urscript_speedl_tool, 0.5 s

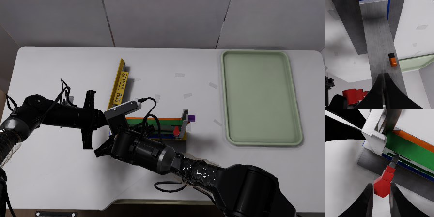R -103 768 215, -17 93 33, 90 1 43, 17. L -146 776 265, 70 71 12, 1 -18 98, 0. Camera 929, 1 93 37, 100 -1 0

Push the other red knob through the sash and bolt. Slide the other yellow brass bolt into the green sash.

speedl(in_tool([0.000, 0.001, 0.001, 0.00, 0.00, 0.00]), a=5) # right
rq_move(255) # right
speedl(in_tool([0.000, 0.000, 0.000, 0.00, 0.00, 0.00]), a=5) # left
rq_move(255) # left
